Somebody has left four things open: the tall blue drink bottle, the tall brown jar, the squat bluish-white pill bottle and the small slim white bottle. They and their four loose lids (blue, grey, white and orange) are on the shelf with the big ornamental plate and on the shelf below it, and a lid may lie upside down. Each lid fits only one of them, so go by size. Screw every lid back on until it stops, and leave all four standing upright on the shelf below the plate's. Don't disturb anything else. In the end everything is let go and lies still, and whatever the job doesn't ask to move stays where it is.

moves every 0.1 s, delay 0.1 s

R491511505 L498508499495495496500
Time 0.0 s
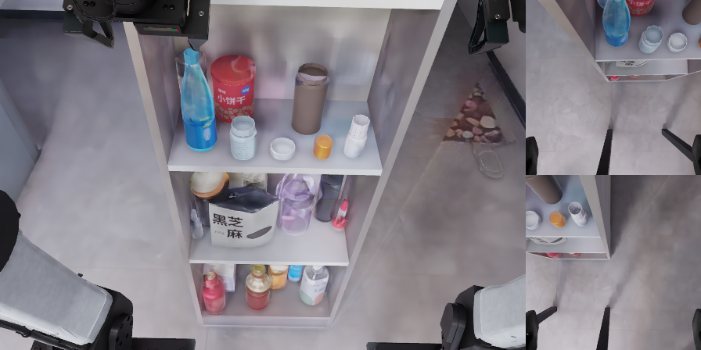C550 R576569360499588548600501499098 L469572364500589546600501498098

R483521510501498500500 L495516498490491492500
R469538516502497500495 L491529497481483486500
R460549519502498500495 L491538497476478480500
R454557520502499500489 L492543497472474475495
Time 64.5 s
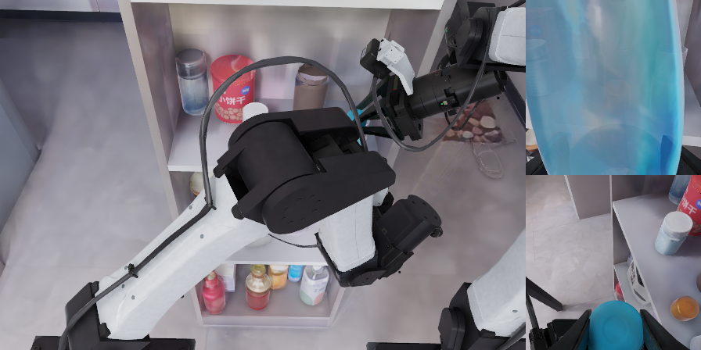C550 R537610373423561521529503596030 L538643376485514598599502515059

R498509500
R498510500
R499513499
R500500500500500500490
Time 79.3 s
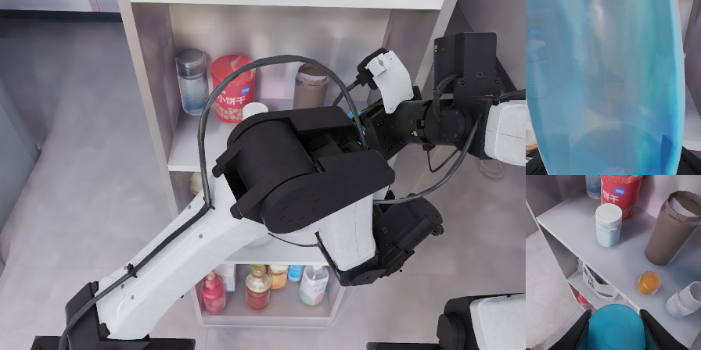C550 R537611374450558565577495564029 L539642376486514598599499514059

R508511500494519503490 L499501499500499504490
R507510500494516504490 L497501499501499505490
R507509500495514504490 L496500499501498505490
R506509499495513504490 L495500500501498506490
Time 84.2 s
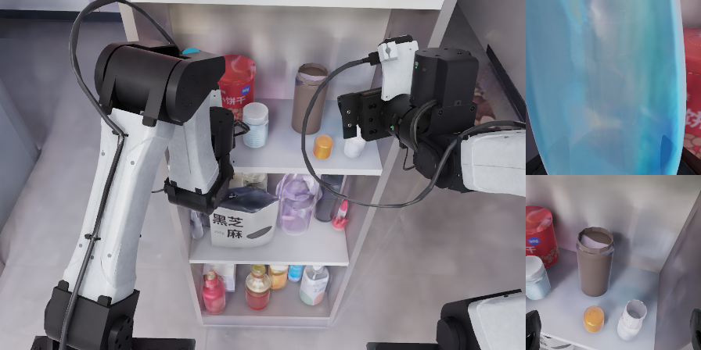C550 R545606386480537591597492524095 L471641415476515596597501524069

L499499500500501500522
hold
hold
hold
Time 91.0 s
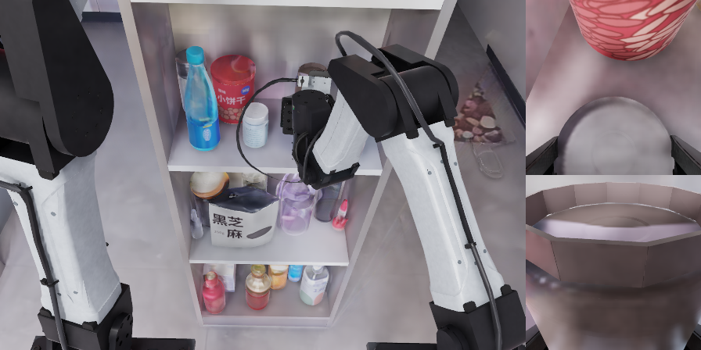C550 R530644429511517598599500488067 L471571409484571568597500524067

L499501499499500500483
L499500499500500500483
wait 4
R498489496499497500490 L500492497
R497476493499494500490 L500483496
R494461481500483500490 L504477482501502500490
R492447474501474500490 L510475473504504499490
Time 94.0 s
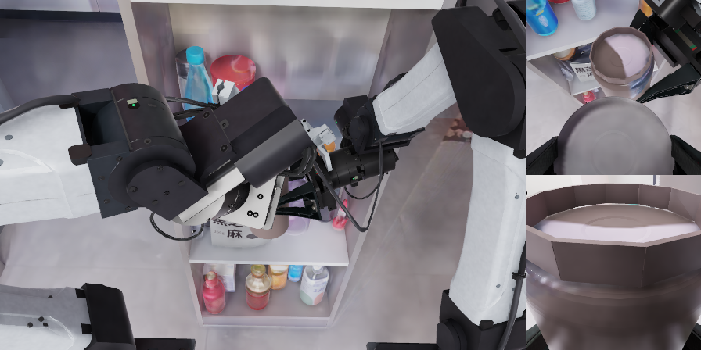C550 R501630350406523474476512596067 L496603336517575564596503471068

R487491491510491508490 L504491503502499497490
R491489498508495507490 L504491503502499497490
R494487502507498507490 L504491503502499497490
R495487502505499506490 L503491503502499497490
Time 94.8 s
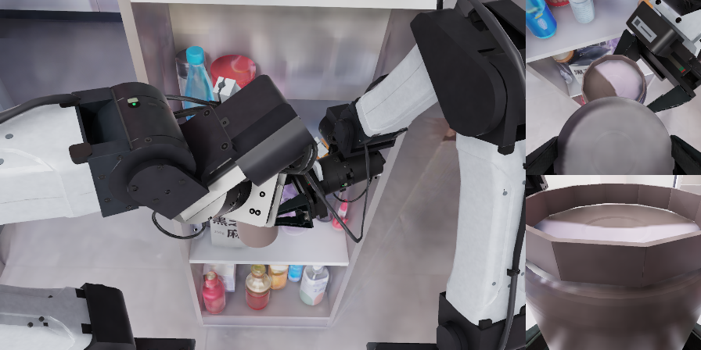C550 R499629347407520468469505595067 L497602337518574565596501471068

R499492501502500502490 L500497501
R499493502503500502490
R499495502
R500498501
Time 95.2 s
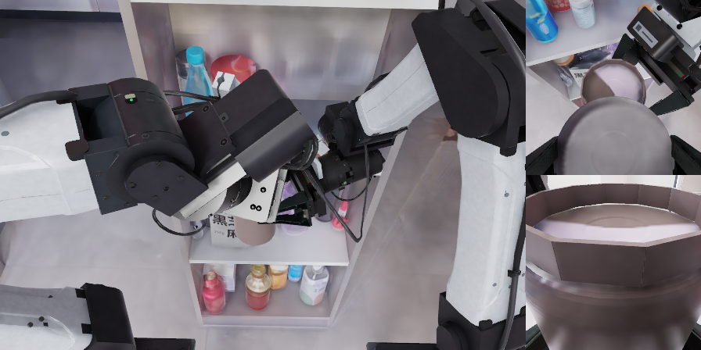C550 R498627347407518468469503595067 L497601337518573566596501472068

hold
hold
L503501509
L505501518
L508501525
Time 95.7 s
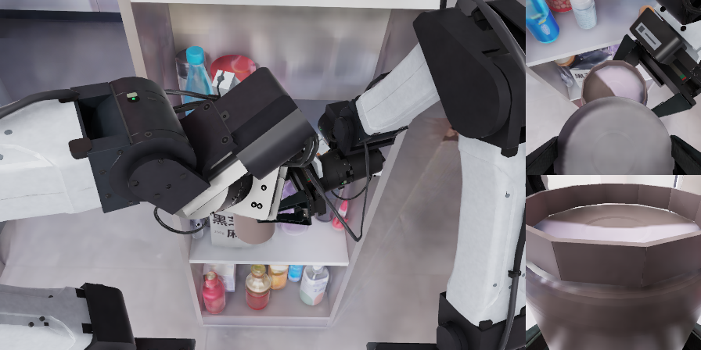C550 R498627347407518468468503595067 L497601341517572567597501475068

L510502525498504501490
L511506521498505501490
L510511517498506501490
L508518508497506501490
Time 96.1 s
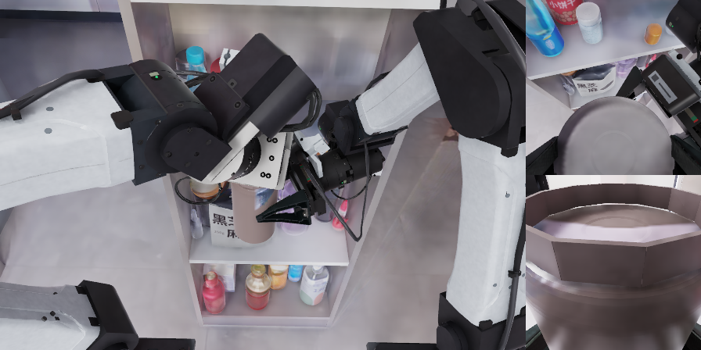C550 R498627347407518468468502595067 L499601350516571568597500477068

L504524501497506502490
L501525496496505503490
L498523494496504504490
L498519494496504504490
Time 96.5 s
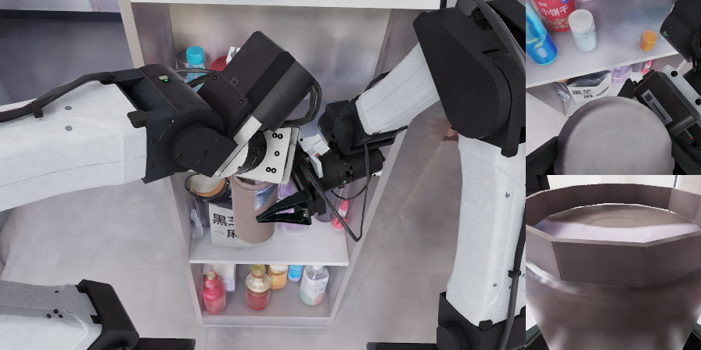C550 R498627347407518469468502595067 L500602352519570569597499475068

L498519494496504504490
L498519494496504503490
L498519494496504503490
L498518495496503504490
R499498500 L498517495496503504490
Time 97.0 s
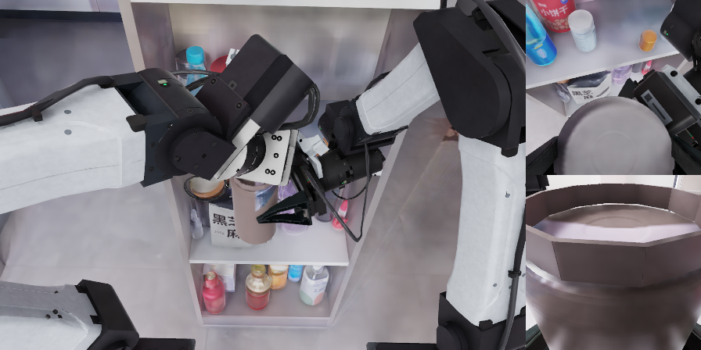C550 R498628348407520469468502595067 L500603352519570569597499474068

R499498500 L498520495496503504490
R499498499 L498523495495503503490
R499497499 L498522495495502504490
R498497498 L500500500500500500490
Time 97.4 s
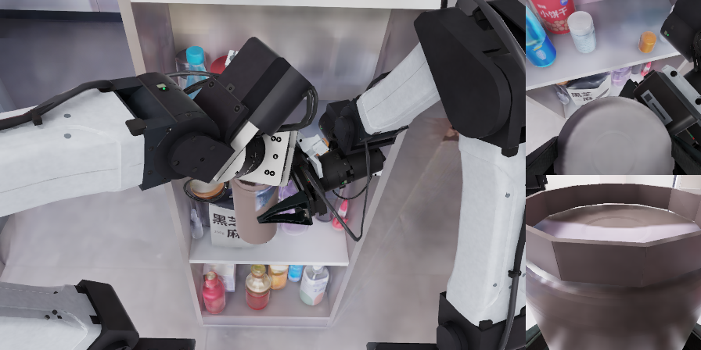C550 R499628348407520469469503595067 L500603352520569570597498474068

R498496498 L500500500
R499496498 L500501499
R499497498 L500501498
R499498498 L500500498
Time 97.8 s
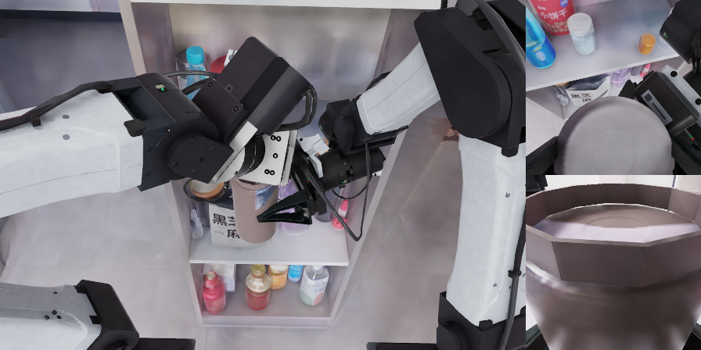C550 R498628348407519469469503595067 L500603352520568570597498474068

R499499499 L500500497
L500499497
L499499497
L499498497
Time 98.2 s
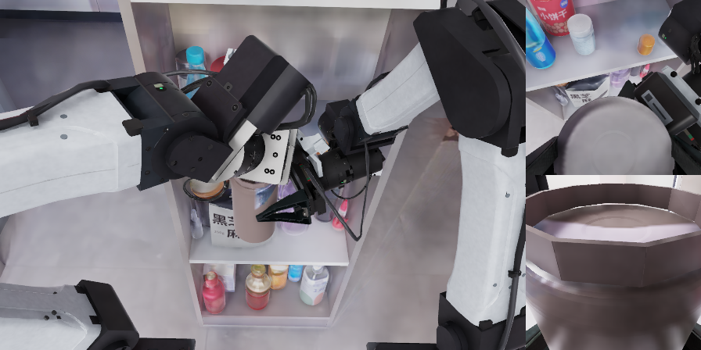C550 R498627348407518469469503595067 L500602352520568570597498474068

L499498496
L500498497
L500498498
R501501500 L498496491
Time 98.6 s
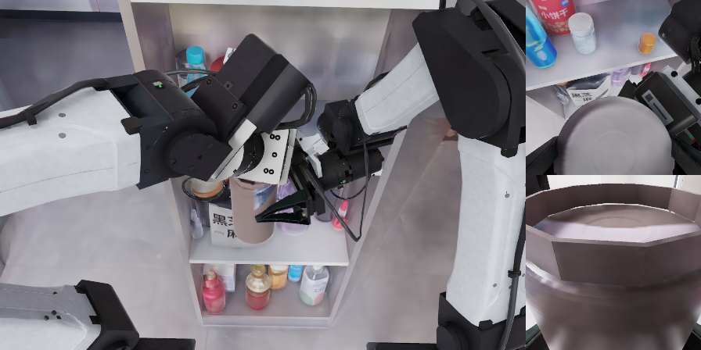C550 R498627347407518468468502595067 L500602352520569570597498474068

L496494484498500501490
R502503500 L494490475499500500490
R502506500500500496490 L494483471501499497490
R502506500500500496490 L494479472502498495490
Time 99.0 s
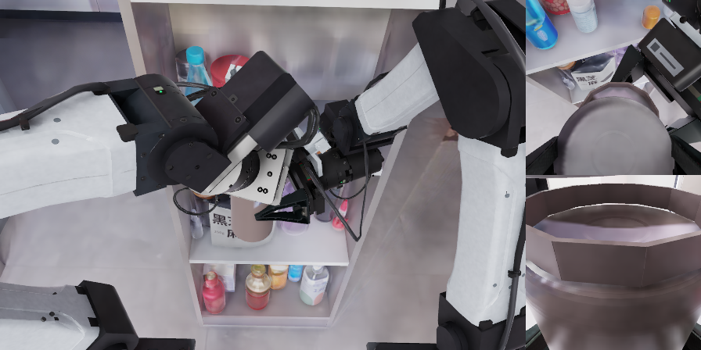C550 R498626347406515468468502595067 L497605343517575564595504470068

R502506501500500496490 L494479474502497494490
R501505502501500496490 L496480483503496494490
R501504502501500497490 L499482491503495493490
R501503502 L503484504503495493490
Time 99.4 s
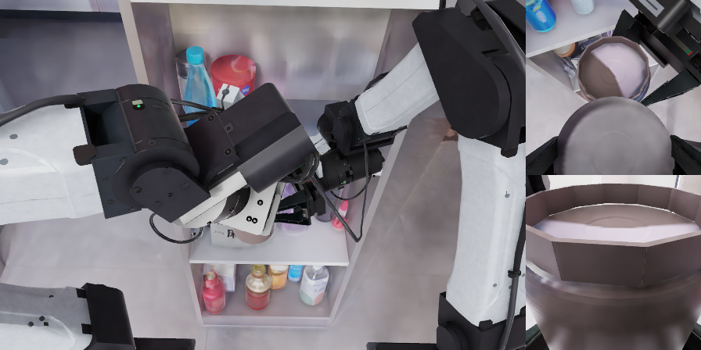C550 R498627347407517468468503595067 L495604334516577562595505469068

R500501502 L505487512503496494490
R500500502 L505487512503498495490
L503489507502499497490
L504490503502500498490
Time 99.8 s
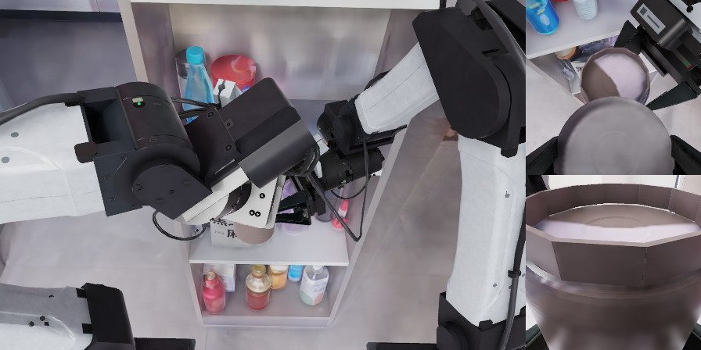C550 R498627347407519468468502595067 L496603337516575564596503472068

L504490502502500497490
L504490502502500497490
L504489502502500497490
L504489502502500497490
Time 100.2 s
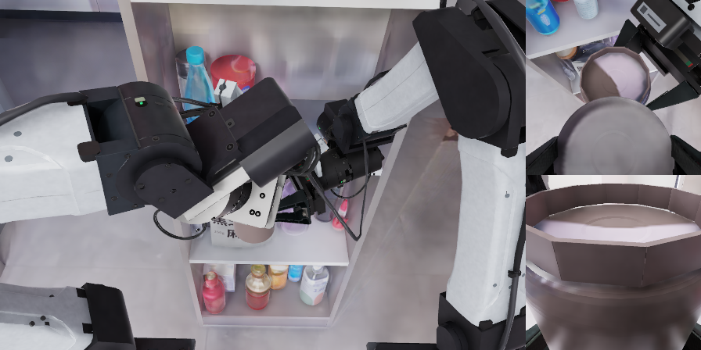C550 R498627347407519468468502595067 L496603337516575564596503472067

L503492501
L501496501
L499498501
L499498501
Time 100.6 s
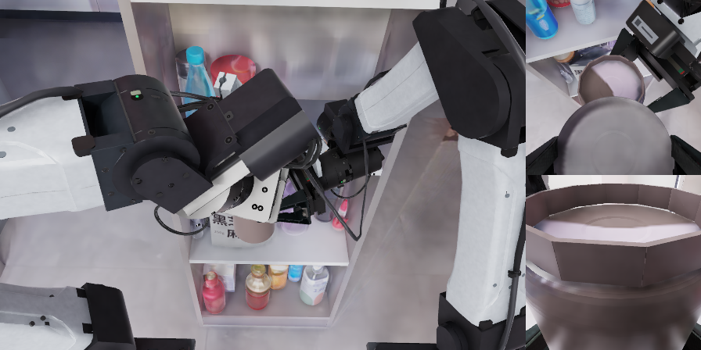C550 R498627347407519468468502595067 L497601337518574565596501473068

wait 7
L502505505500501500490
L503510510500502500490
L500514510499505501490
L497521505497509504490
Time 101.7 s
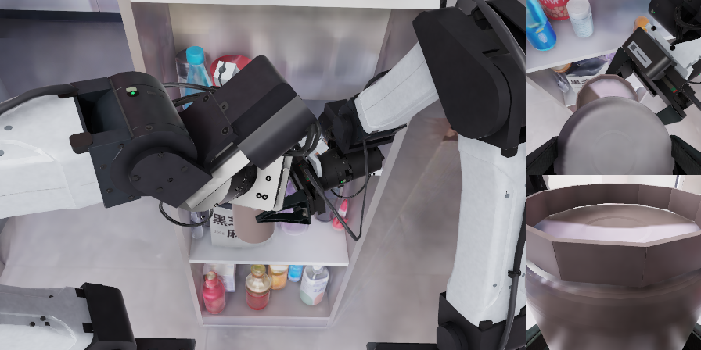C550 R498627347407519468468502595067 L498599342521570569596497473068

L496524501496513506490
L497523499495515506490
L498523498495516506490
L500523498495517505490
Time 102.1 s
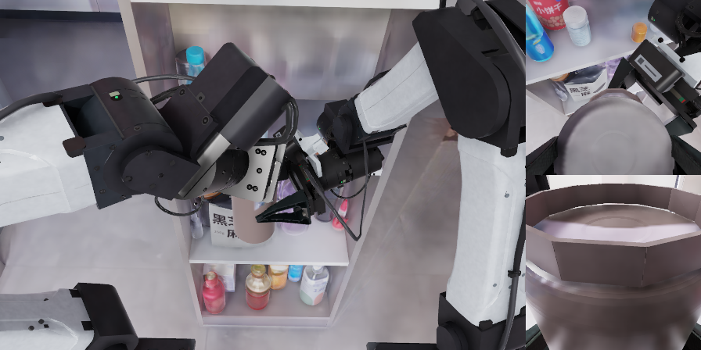C550 R498627347407519468468502595067 L497600345526569567594499465068

L504523501495516504490
L507523504495515504490
L510523506494512504490
L512526506493509505490
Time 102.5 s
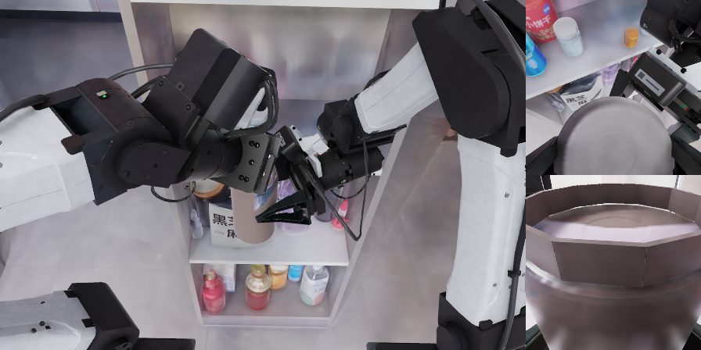C550 R498627347407519468468502595067 L498600350532568566590500457068

L509524501493507504490
L505519497494505503490
L502514495495504501490
L502513495495503501490
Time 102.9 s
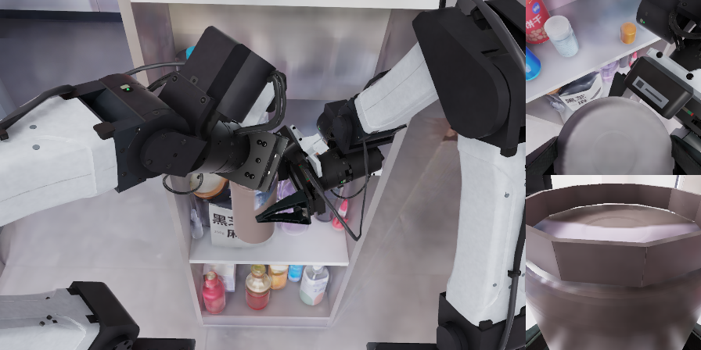C550 R498627347407518468468502595067 L500603351532570563588502453068

L502513495495503501490
L502513495495502501490
L501512495496502501490
L500510496497501501490
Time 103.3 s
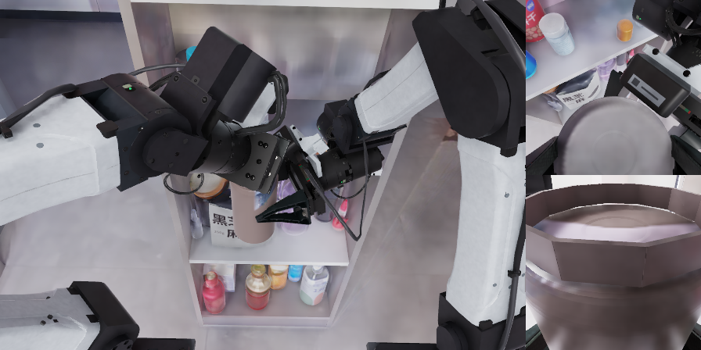C550 R498627347407518468468502595067 L501604351533572561588501452068

L499508497
L499505499
L499503499
L499502500
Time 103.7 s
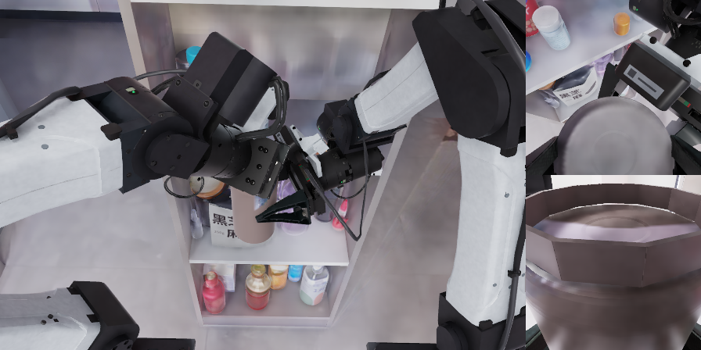C550 R498627347407518468468502595067 L500606350533573560587500451068

hold
hold
L499503500
L499506500
L499506500
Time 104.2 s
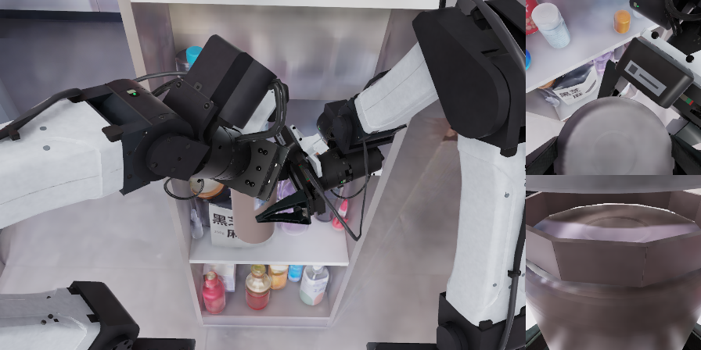C550 R498627347407518468468502595067 L500608350533574559587501451068

L500506501
L500506501
L500505500
L499507500
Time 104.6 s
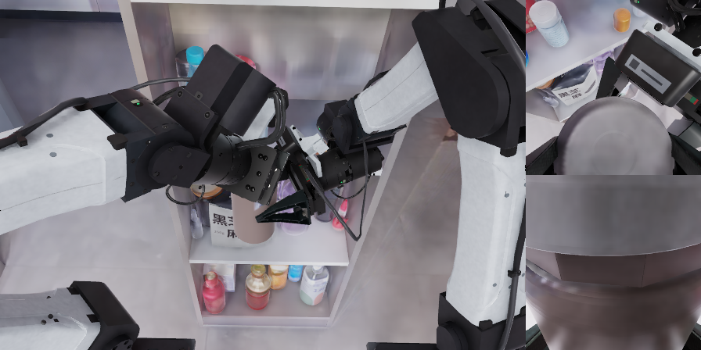C550 R498627347407518468468503595067 L501609350533573560587500451068

L499509499
L498510499
L499510498
L499509499
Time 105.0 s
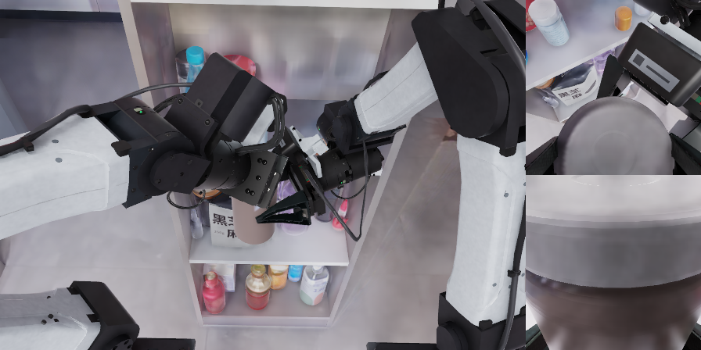C550 R498628347407519468468502595067 L500612350533573560587500451068

L499508499
L499507498
R500498500 L500500500500500500490
R500497500
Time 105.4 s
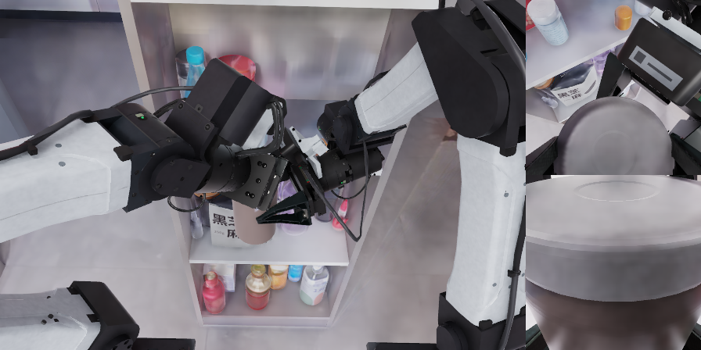C550 R498628347407520468468502595067 L500612350533572560587500451068

R499497500
R499497500
R500497500 L500504500
R500497500 L501508500499500501490
R499497500 L500508499499506501490
R499498500 L500508498498511502490
R499498499 L500509497498521502490
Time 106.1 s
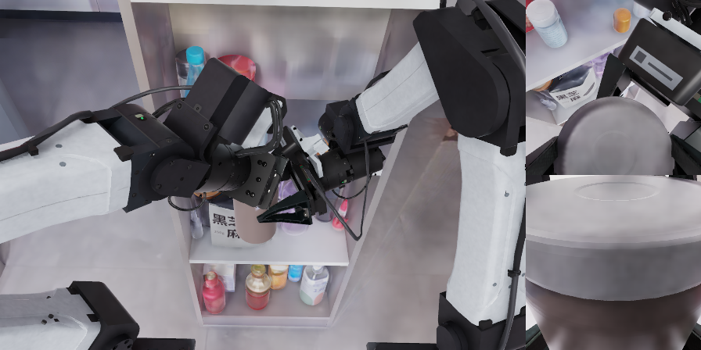C550 R499628348407519469469503595067 L501612351537572559586498449068

R499498499 L501509495499530503490
R499498499 L502509494500537504490
R499499499 L502508493501540504490
R499499499 L502507493502542504490
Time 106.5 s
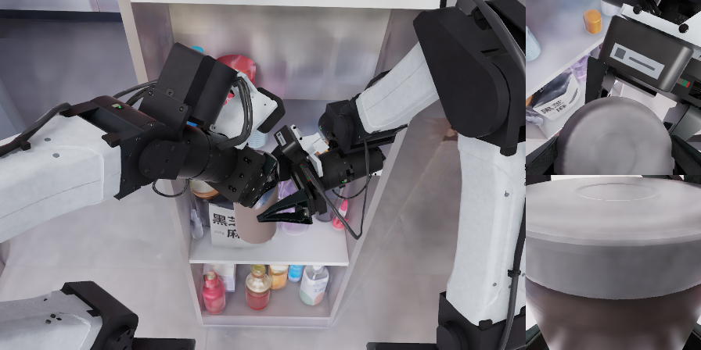C550 R498628348407520468469504595067 L501612351554571545567496426068

R499498499 L503504493502544503490
R499498500 L503503494503545502490
R499498500 L503503494504546501490
L502504494505546500490
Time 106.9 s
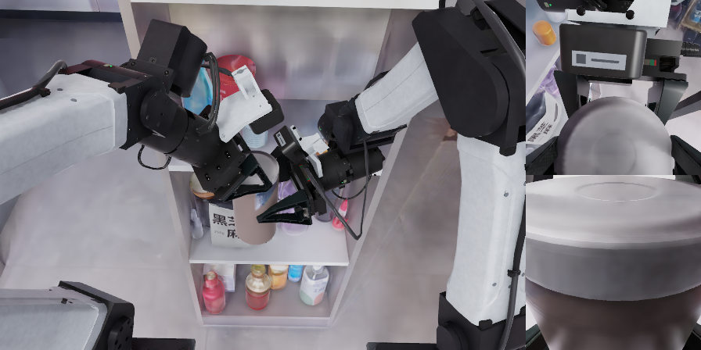C550 R498628347407518468468505595067 L502612350567572518532495405068

L501506494505545500490
L501507494506545500490
L500508495506545500490
L500500500500500500490
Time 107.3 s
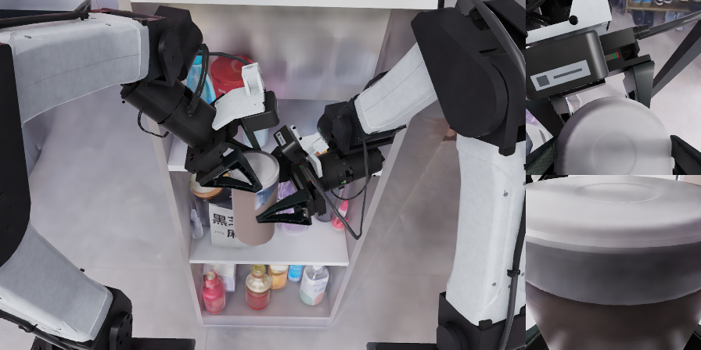C550 R498627347407518468468506595067 L502612349569571489490494401068

L500500500500500500490
L498499497496496502490
L501498501496500501490
hold
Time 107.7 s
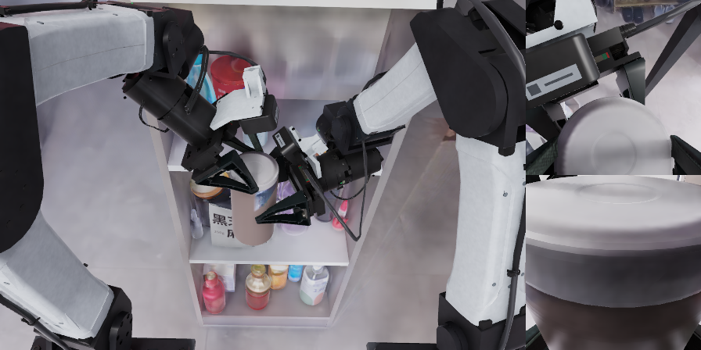C550 R498628347407518467468504595067 L502612348569572490490496401068

L501497500499495501490
L502494500501490501490
L501491498500487501490
L500487499499486501490
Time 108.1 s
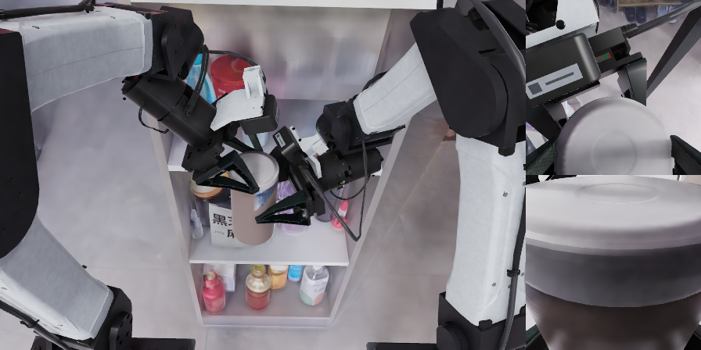C550 R498627347407517467467502594067 L502611348569572495495498400068

L501485499498490501490
R501504500498501497490 L501485500498493500490
R502505500498501497490 L502487501498494499490
R502506500498501496490 L502487501498495498490
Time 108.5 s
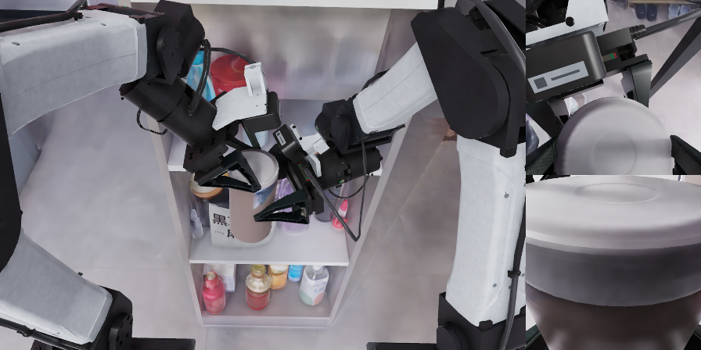C550 R497626347407516467467501594067 L502610348567574498500498400068

R503506499498501496490 L502487501498496498490
R503506499498501496490 L503487501499496498490
R502506500499501497490 L503487501499496498490
R502506500499500497490 L502487501499497498490
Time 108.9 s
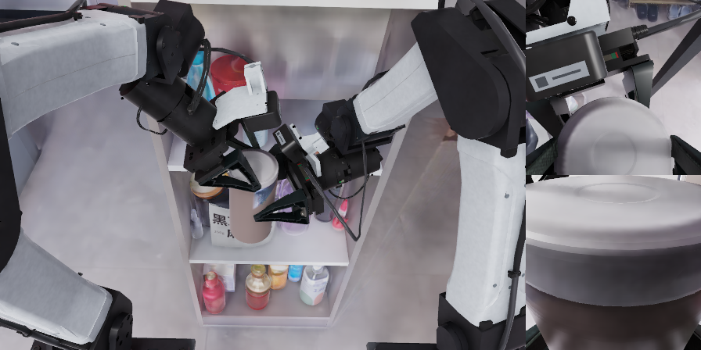C550 R497626347407516467467502594067 L502610348567574498501496400068

R502506500500500497490 L502487501500497498490
R502507501501500497490 L502489501
R502507502502500497490 L502490501
R502508501501500497490 L502490501
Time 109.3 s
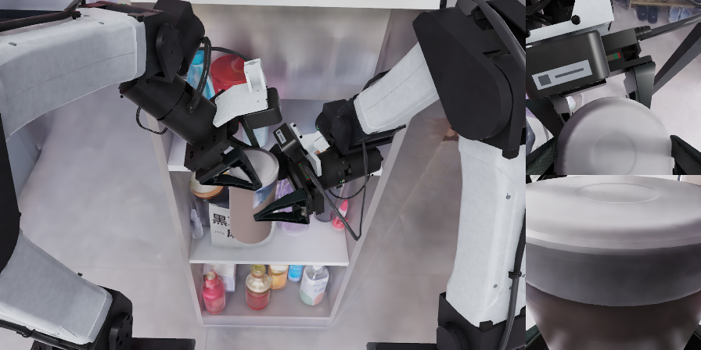C550 R497625346407515467467503594067 L502610348567574498503495400068

R502508502501500497490 L502500501502506498490
R502509502502500497490 L502511500502513498490
R502509502502500497490 L502511500502520497490
R502509502502500497490 L501510500502524497490
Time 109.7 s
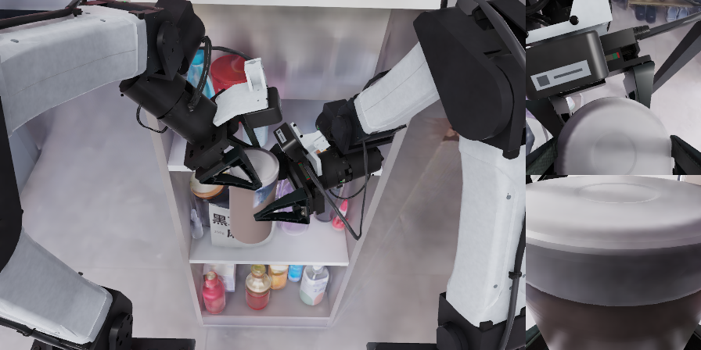C550 R498625347407515468468504595067 L502610348568573494498494400068

R500508501502500497490 L500509499502526498490
R500507501503499498490 L500509498503527498490
R500507500503499498490 L500509498504521498490
R500506500503499499490 L500509498504515497490
